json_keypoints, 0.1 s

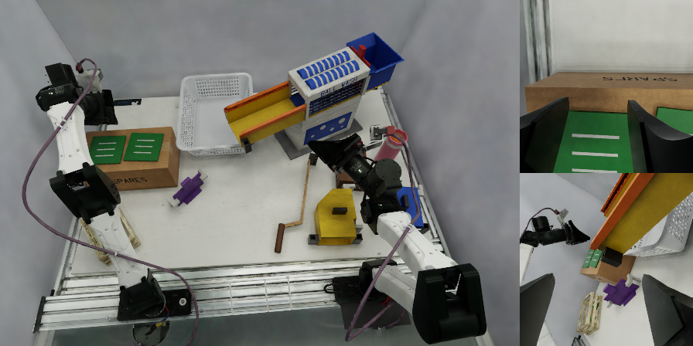R 323 -171 263, 84 54 10, 34 -37 -86, 82. L 533 462 184, 62 0 -78, -2 -100 -1, 55. Camera -141 10 932, 51 -3 -86, -7 -100 -1
{"right": {"points": [222.4, -234.8, 250.9, 305.6, -151.7, 307.6, 340.5, -189.4, 219.0]}, "left": {"points": [458.3, 462.3, 278.1, 532.0, 424.7, 183.3, 533.4, 499.7, 184.4]}}

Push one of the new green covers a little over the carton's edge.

{"right": {"points": [222.0, -235.4, 262.6, 304.1, -156.6, 326.7, 343.5, -193.7, 238.4]}, "left": {"points": [457.4, 468.1, 276.3, 530.6, 428.9, 181.8, 532.6, 504.0, 182.1]}}
